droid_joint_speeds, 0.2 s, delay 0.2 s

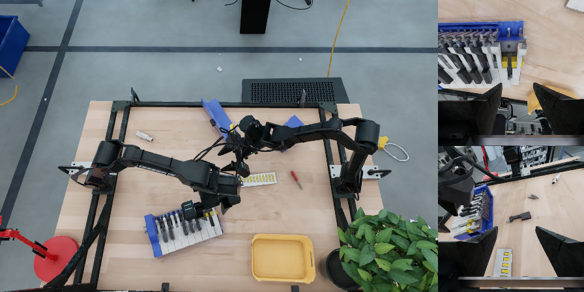R joints -18 105 57 10 -30 -6, 64 5 101, -26 80 -54, 96 16 -23, 66. L joints -8 120 97 -56 21 -121, -131 29 98, -38 -13 -92, 34 -94 0, 55. Camera -293 -2 1013, 42 2 -91, 1 -100 -2

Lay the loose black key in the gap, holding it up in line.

[0.01, 0.23, 0.08, 0.21, 0.01, -0.14, 0.16, 0.00, 0.00, 0.00, 0.00, 0.00, 0.00, 0.32]
